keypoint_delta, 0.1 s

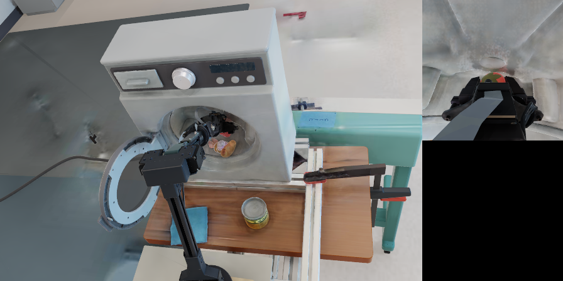R -170 761 694, 9 76 64, 99 0 -14, 38. Camera 923, -20 74 64, 97 26 0

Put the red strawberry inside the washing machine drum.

R499511502507504496493503498
